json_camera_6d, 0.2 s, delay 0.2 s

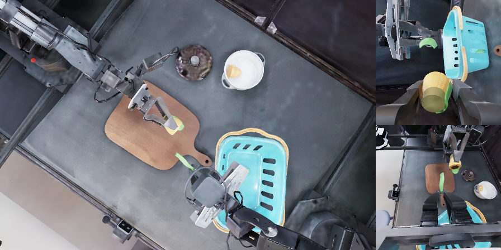R 14 104 681, -58 -46 67, 62 -78 0, 3. L -38 1 696, 81 57 13, -17 1 98, 40. Camera 912, 0 -8 -100
{"right": {"position": [0.014, 0.104, 0.681], "rotation": [-0.522, -0.422, -0.742, 0.625, -0.781, 0.005], "gripper": 0.003}, "left": {"position": [-0.038, 0.001, 0.696], "rotation": [-0.562, 0.820, -0.110, -0.173, 0.014, 0.985], "gripper": 0.040}}

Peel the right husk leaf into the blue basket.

{"right": {"position": [0.068, 0.128, 0.680], "rotation": [-0.594, -0.373, -0.713, 0.558, -0.829, -0.032], "gripper": 0.000}, "left": {"position": [-0.038, 0.001, 0.696], "rotation": [-0.562, 0.820, -0.110, -0.173, 0.014, 0.985], "gripper": 0.029}}
